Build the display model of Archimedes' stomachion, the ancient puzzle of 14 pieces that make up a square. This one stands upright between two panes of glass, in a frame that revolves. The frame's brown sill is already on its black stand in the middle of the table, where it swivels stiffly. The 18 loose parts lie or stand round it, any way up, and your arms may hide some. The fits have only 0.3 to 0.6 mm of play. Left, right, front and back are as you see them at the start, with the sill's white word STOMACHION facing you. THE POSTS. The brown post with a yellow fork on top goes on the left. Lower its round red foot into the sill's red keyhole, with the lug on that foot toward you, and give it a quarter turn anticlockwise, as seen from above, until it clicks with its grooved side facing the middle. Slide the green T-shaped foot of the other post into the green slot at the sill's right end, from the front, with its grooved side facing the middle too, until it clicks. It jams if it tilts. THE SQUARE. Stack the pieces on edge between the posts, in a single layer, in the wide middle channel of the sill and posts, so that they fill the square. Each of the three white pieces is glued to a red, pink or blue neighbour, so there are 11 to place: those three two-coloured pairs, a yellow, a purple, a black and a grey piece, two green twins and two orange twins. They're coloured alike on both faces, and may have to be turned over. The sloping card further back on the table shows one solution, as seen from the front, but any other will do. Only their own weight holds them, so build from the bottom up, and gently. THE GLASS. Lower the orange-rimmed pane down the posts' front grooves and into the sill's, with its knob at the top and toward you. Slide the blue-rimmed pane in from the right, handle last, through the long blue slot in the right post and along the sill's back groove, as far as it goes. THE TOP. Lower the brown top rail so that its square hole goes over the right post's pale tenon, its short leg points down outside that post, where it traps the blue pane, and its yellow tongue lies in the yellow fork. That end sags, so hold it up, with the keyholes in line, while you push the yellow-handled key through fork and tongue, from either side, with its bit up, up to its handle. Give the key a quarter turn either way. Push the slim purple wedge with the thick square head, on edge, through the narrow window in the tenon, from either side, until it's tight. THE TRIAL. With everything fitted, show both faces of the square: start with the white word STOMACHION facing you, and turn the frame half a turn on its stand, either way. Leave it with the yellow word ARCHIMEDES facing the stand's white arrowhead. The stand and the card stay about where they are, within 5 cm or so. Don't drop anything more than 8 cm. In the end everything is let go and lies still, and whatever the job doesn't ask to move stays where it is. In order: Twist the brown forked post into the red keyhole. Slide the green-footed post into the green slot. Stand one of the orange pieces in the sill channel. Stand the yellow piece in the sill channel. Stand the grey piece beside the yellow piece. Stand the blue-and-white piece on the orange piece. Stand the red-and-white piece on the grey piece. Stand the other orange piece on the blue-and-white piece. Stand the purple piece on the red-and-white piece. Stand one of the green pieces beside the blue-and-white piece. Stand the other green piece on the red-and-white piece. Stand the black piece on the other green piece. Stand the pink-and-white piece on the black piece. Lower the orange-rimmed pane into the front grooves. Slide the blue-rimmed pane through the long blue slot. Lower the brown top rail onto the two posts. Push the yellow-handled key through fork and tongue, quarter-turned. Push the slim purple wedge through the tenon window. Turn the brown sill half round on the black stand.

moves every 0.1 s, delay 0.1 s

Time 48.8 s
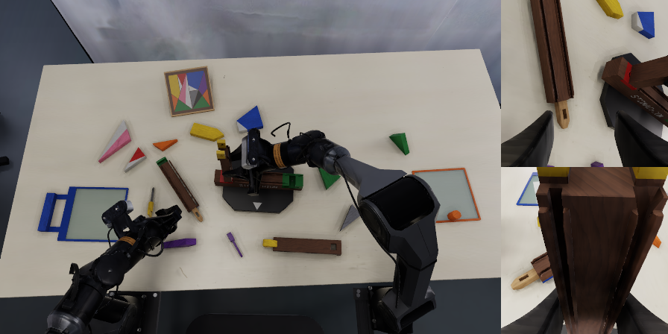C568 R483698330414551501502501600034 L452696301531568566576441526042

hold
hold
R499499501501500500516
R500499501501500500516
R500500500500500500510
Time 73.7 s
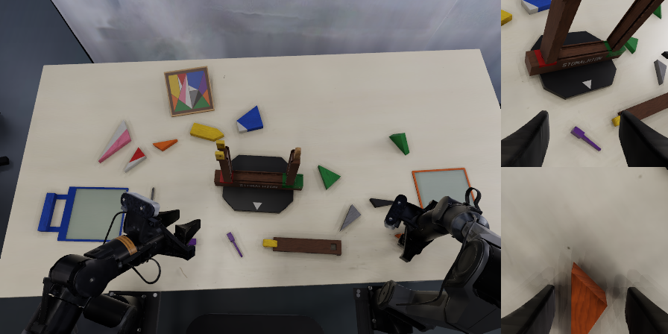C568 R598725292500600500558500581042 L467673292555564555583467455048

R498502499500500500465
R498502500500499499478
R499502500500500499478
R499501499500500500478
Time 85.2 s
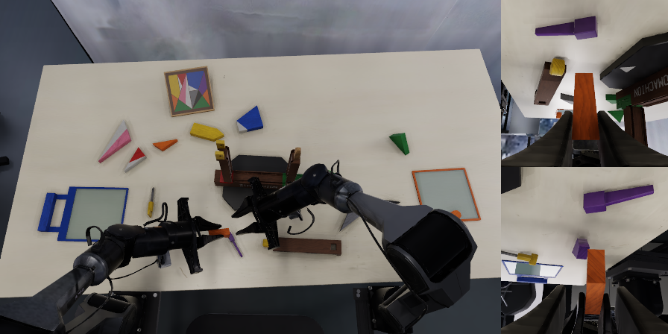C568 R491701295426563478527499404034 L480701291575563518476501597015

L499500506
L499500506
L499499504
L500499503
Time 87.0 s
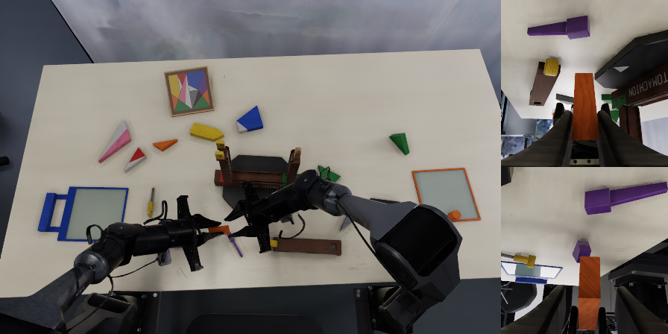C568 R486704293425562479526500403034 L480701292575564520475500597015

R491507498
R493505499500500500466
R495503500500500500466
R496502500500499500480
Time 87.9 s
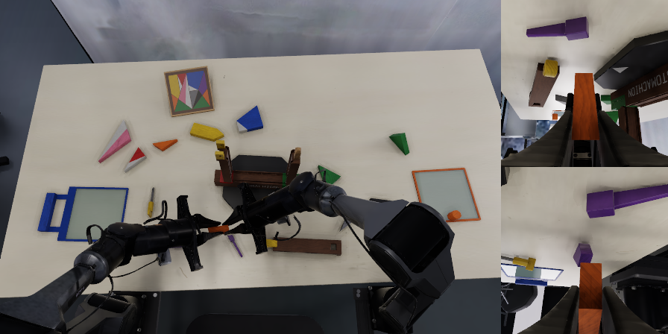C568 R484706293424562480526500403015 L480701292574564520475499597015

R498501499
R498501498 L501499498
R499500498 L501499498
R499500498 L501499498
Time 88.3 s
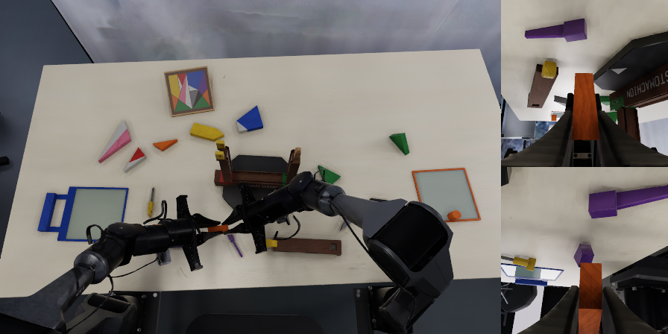C568 R484706294425562480526501404015 L479701292574564520474499597015

R499500498 L501499498
L502499498
L501499499
L500500500500500500490
L500500500500500500524
L500500500500500500524
L500500500500500500518
R502499503
R502499504 L499501501
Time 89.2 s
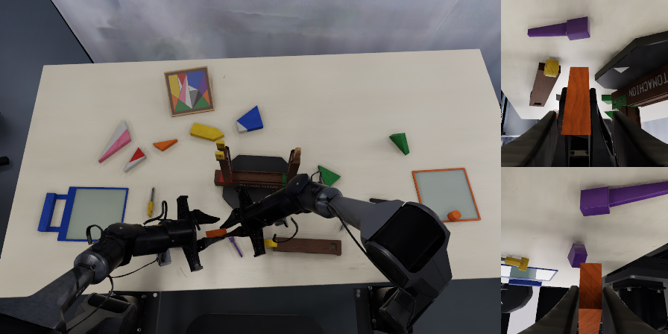C568 R483707292425563478528500404015 L480701292574564520475500597037

R502499504 L498501501
R502499503 L498501502
R501499502 L493497501
L488493499
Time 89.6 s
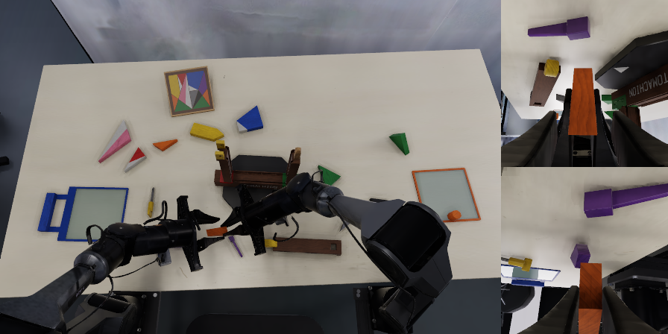C568 R483707293425563479527500404015 L479701292574564520475500597037

L482487497
L480485494500501502500
L482487492507506506500
L485490491513511509500
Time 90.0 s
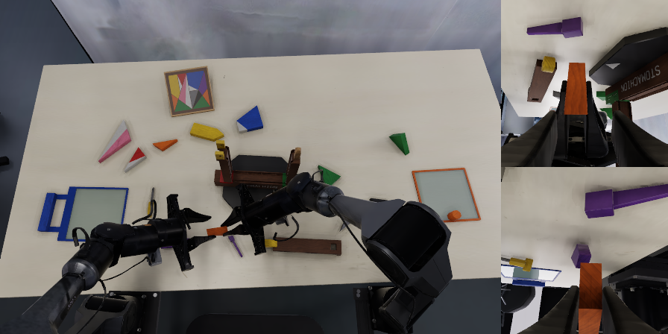C568 R483707293425563479527500404015 L474697292574564521474498596037

L490494493521517513500
L493496495527521515500
L496496497531523516500
L497496500533524517500
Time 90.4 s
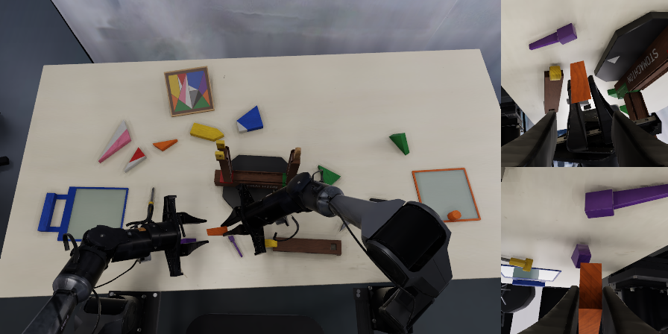C568 R483707293425563479527500404015 L472694289570568522492476597037

L498495503535524517500
L498493505535524517500
R501499498505494500490 L499491505536523516500
R502498497510488501490 L499489506536523515500
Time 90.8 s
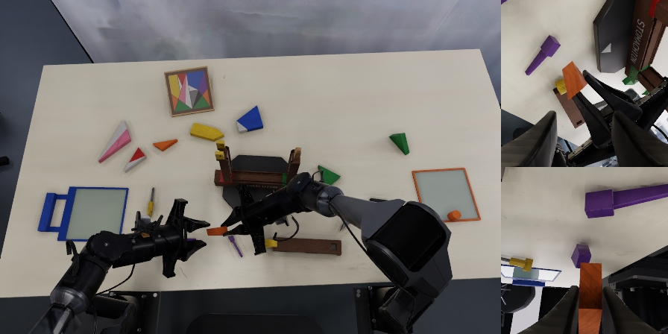C568 R483707293425563479527500404015 L473692289565571527524446581037

R503498495517480501490 L499489506534520514500
R504498493522475501490 L499488507531518513500
R505499493525470501490 L499489507526514511500
R506498492527468502490 L499489507522512509500
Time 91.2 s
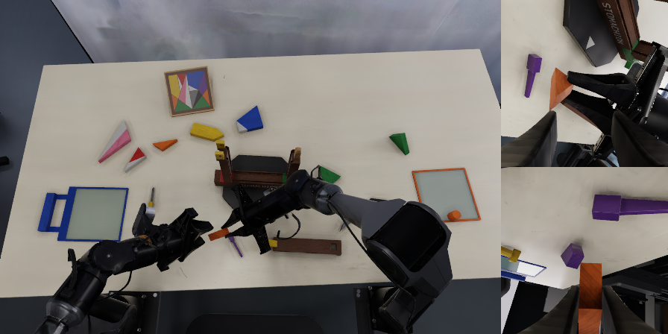C568 R484706292428565475544515412015 L474689289563569535549430552037

R507498492528466502490 L499492506515507506500
R507498493528465502490 L498495506510504503500
R508499495528464502490 L498497506506501502500
R509499496528464501490 L497497505505500502500
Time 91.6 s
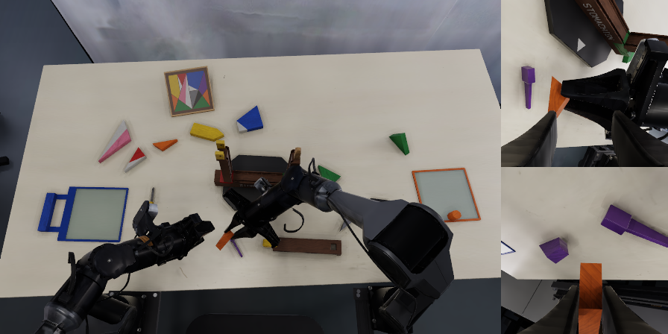C568 R486706291436571471570538439015 L474687289563568538557427538037

R510499498527464501490 L498497505504499501500
R511499500527464501490 L497497505503498501500
R512499502527464501490 L498498504503499501500
R512499504527463501490 L499499502
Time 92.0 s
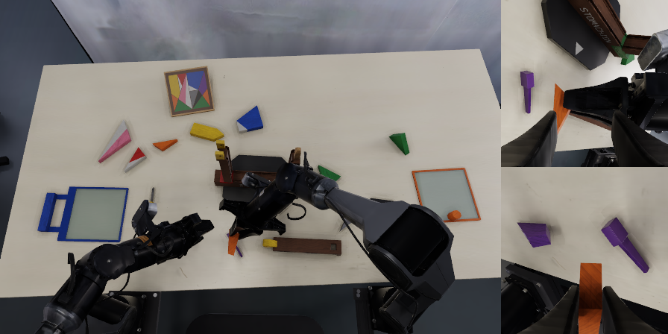C568 R489706291446578469584551482015 L474687290562568540557426536037

R512498506526463500490
R513498508526463499490
R513497511525463499490
R514497513525462498490
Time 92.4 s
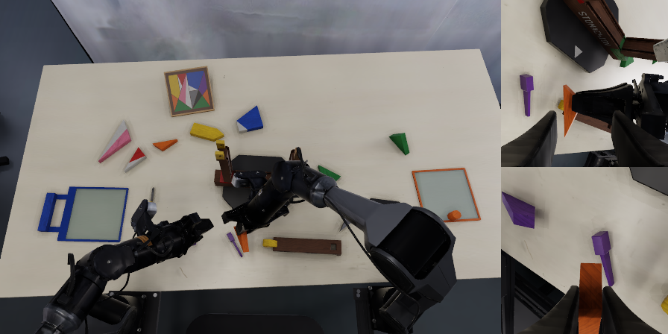C568 R493706293457586471582550528015 L474686290562567541557426536037

R514496515524462498490
R514496517524462497490
R514494520524462496490
R514493522524462495490
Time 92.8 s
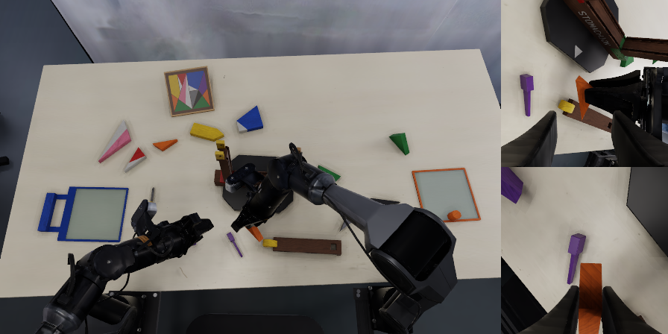C568 R498706298469593478564537568015 L474686290562568541558426535037

R514492526523461494490
R514491528523461494490
R514492535522462493490
R514494541521464491490
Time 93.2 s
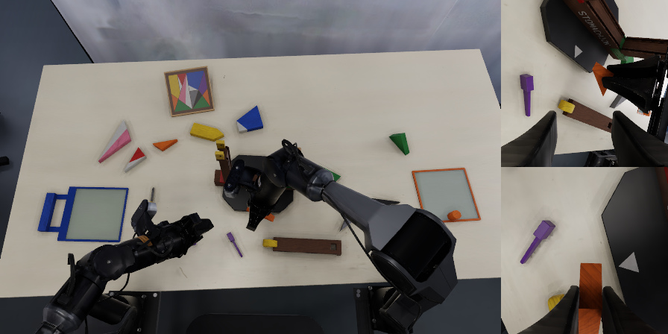C568 R502703306480598491532515594015 L474686290562568541558426535037

R512502547514475493490
R510512551508486496490
R508515545503494498490
R506513539502497499490
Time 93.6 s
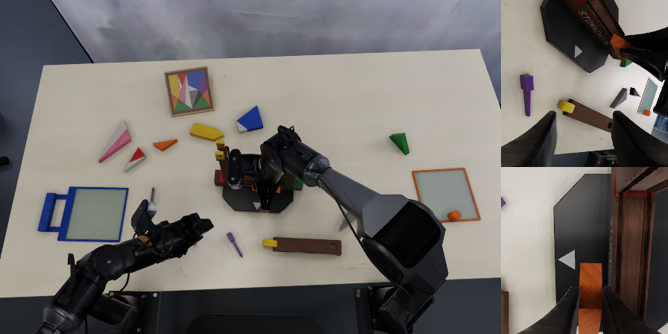C568 R505704321487599501508500600015 L474686290562568541558426535037

R506509523
R508508511
R506506504
R503505502
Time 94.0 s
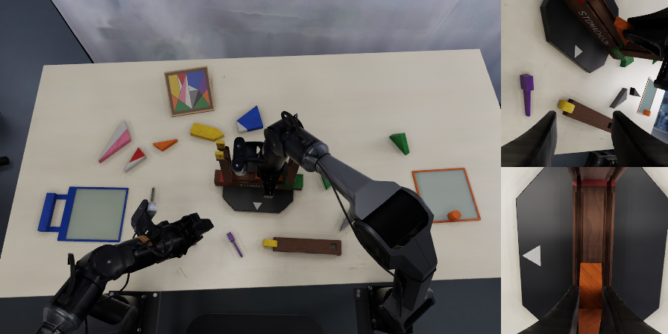C568 R507706328487599501508500600015 L474686290562568541558426535037

R501504501
R500503501
R500503501
R500503501
R500503502
R500502502
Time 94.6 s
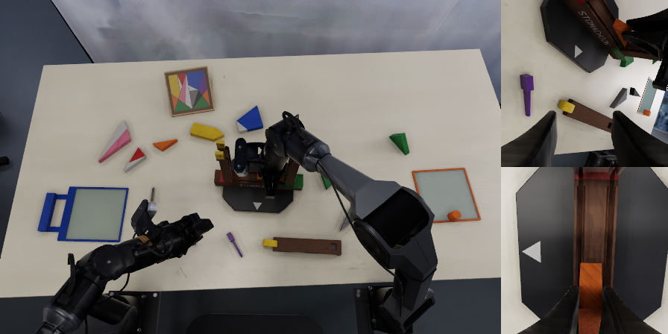C568 R508707328487599501507500600015 L474686290562568541558426535037

hold
hold
hold
hold
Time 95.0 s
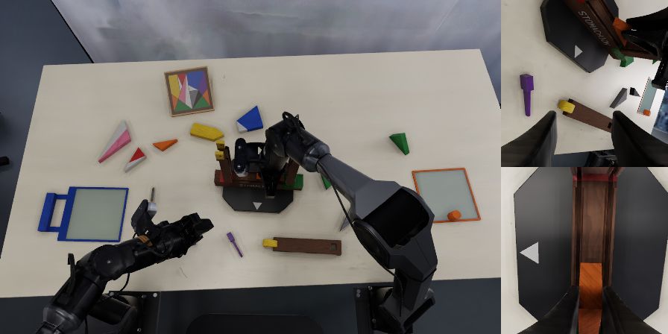C568 R508707328487599501506500600015 L474686290562568541558426535037

R501503500500500497490
R503504500500500495490
R503505500500500494490
R503504499499500495490
R501504499500501497490
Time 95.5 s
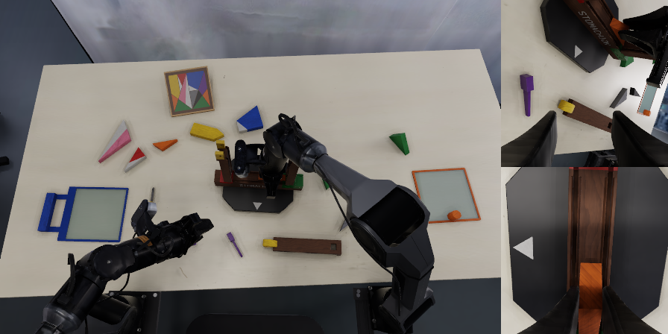C568 R509709328491600502505499600015 L474686290562568541558426535037

R500504499
R499504499
R500503498
R500503498
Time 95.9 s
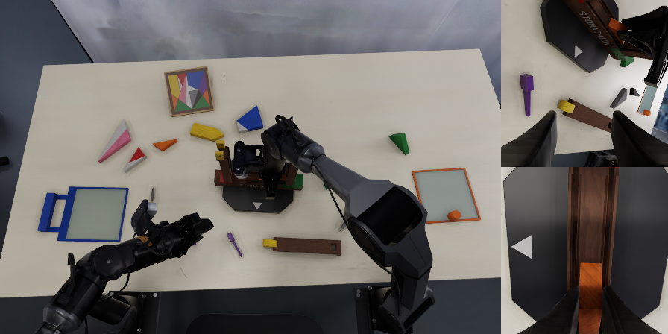C568 R509710328493600502505498600015 L474686290562568541558426535037

R500503498
R500503498
R500503498
R500503498
R500502499
hold
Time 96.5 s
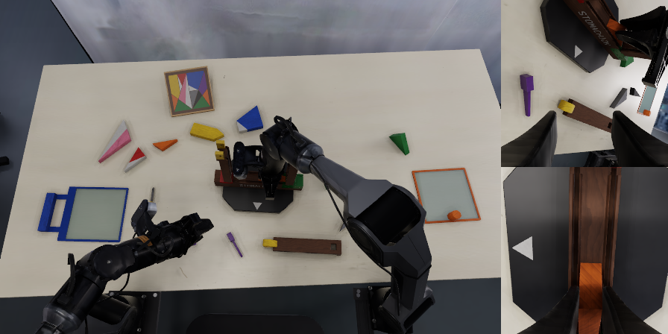C568 R509710328493600502505499600015 L474686290562568541558426535037

hold
R501500499499500500520
R501500499499500500520
R501500499499500500515
R500498500
R499497501
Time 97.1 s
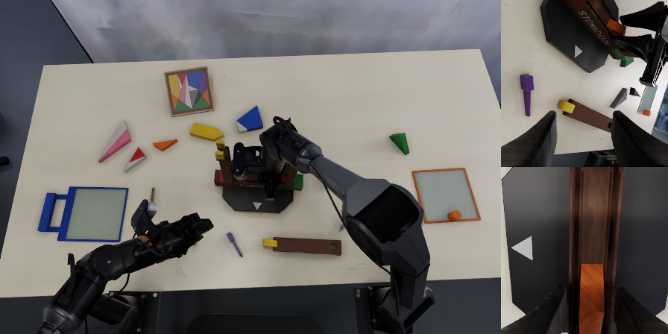C568 R509711328494600501506499600033 L474686290562568541558426535037

R499497501
R500497501
R499488501502500501500 L495493507494498503500
R498480501 L491486513487495506500
R496472501504498502500 L491481531482492508500
R494466501506496503500 L493485542478491510500
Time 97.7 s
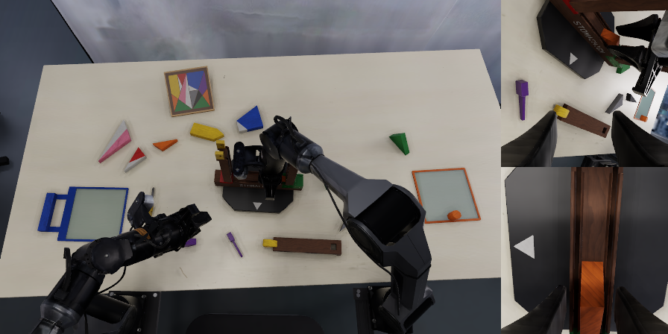C568 R509709328494600501505499600033 L472682294559571540558429540037

R492458499509494504500 L495492556478488511500
R490451498510492505500 L496497564480487512500
R490440495513490506500 L495508567481486512506
R490432492516488507500 L495514568482485512506
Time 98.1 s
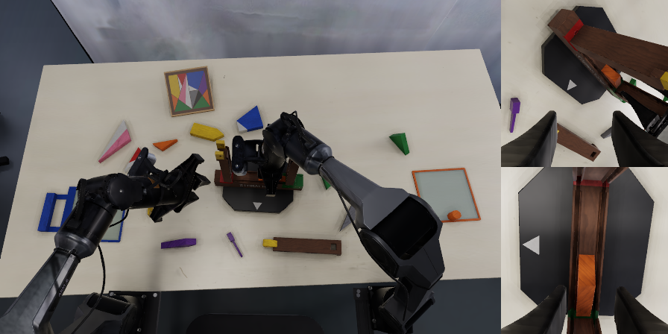C568 R507697328489599509502491600033 L472678313546584529558447561039

R497428485516492510500 L494522567484485512507
R504427480515497513500 L493527565486484513500
R518438472510508518500 L491534562487484513506
R529450467505518523500 L490539560488484513500
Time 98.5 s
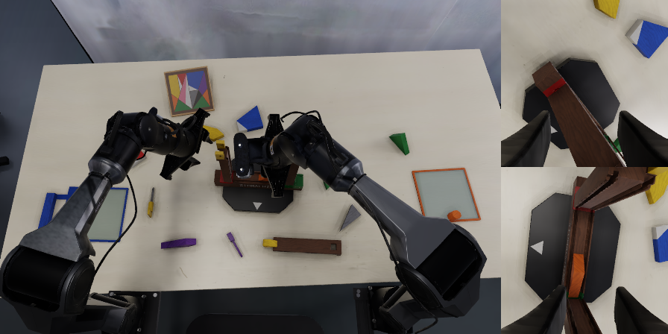C568 R507674323477594523497476597033 L470684337531593522552464578047

R533467467499526527500 L489544556489484512500
R532478470496530528500 L488547553490484513500
R529490473494531528500 L487546545492485512500
R527497474493532527500 L487544538493486511500
